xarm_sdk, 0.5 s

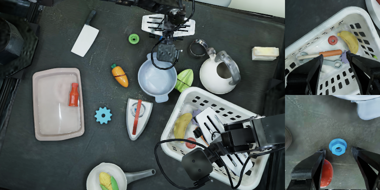R -151 22 16, -1 0 -100, 13 -99 0, 48. L 158 178 145, 18 -17 -97, -67 -74 1, 42. Camera 171 14 753, -16 -3 -99, -23 97 1
right.set_servo_cartesian([-151.4, 21.6, 16.0, -180.0, 0.5, 7.4])
right.set_gripper_position(671)
left.set_servo_cartesian([158.5, 177.9, 145.3, 179.6, -14.5, -42.1])
left.set_gripper_position(596)

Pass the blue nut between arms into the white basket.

right.set_servo_cartesian([-149.7, 21.7, 14.6, -180.2, 0.4, 7.3])
right.set_gripper_position(590)
left.set_servo_cartesian([158.6, 178.0, 145.3, 179.7, -14.5, -42.1])
left.set_gripper_position(611)
